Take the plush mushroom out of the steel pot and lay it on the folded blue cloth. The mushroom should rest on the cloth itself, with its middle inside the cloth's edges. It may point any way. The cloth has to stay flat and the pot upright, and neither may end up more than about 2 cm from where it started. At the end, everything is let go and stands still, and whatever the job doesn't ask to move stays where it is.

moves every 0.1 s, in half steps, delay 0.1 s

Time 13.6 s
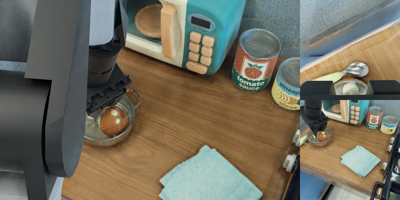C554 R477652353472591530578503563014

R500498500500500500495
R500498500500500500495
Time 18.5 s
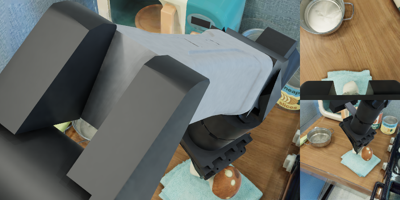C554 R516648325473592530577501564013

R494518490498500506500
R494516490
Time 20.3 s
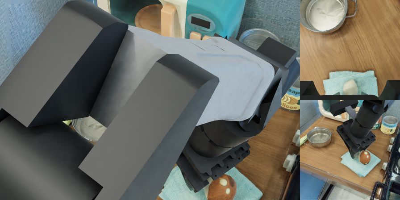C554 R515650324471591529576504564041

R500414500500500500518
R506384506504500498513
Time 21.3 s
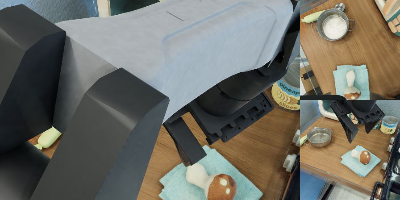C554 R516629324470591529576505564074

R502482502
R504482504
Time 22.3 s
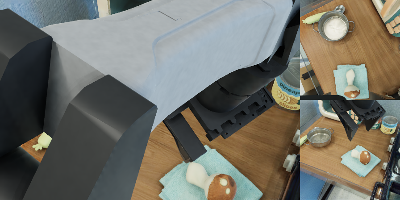C554 R516626324471591530576503564074

hold
hold
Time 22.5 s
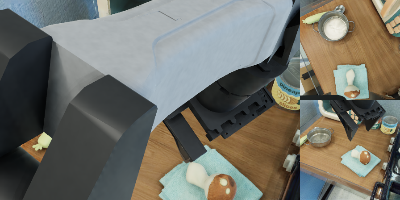C554 R516626324471591530576503564074

hold
hold
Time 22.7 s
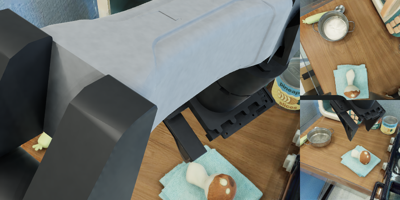C554 R516626324471591530576503564074

hold
hold
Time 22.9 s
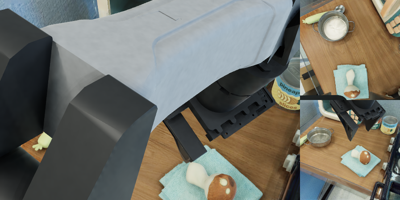C554 R516626324471591530576503564074

hold
hold
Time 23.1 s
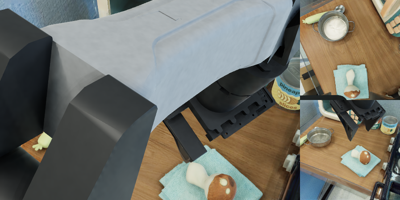C554 R516626324471591530576503564074

done
